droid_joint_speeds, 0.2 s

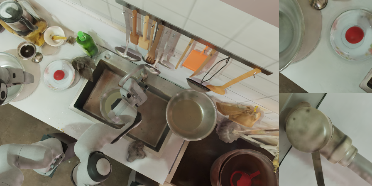R joints 82 63 -50 -109 -102 141 92, 607 -17 279, 97 -23 -7, 20 58 79, 65. L joints 24 -36 12 -152 8 117 40, 281 519 522, 0 0 -100, 58 -82 0, 77. Camera 364 -106 1629, 13 6 -99, 45 -89 0

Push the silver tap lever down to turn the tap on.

[0.00, -0.01, 0.00, 0.00, 0.04, 0.00, -0.04, 0.16, 0.00, 0.00, 0.00, 0.00, 0.00, 0.00, 0.00, 0.00]
